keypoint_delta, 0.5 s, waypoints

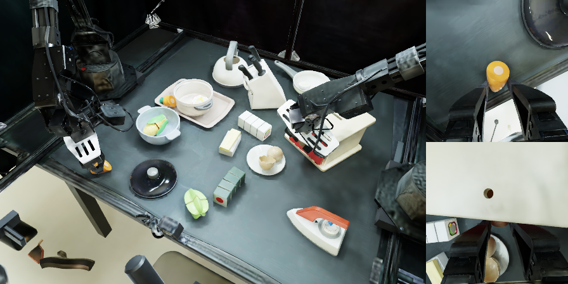R 225 575 511, 23 89 40, 60 19 -78, 23. L -290 603 461, 14 99 7, 56 -2 -83, 27. Camera 631, 0 75 67, 100 0 0

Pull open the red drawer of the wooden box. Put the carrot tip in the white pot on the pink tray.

R483496485512502489494497510 L507480512489501518504498496
